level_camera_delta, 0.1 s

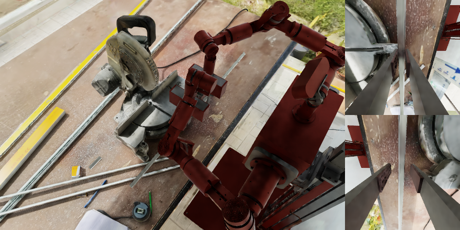R 144 996 720, 1 100 -1, -80 1 60, 37. L 65 1005 617, -1 100 1, 80 1 -60, 12. Camera 1139, 0 84 54, 100 0 0

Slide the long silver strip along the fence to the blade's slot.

R504468507499500501501 L480500475500500499488
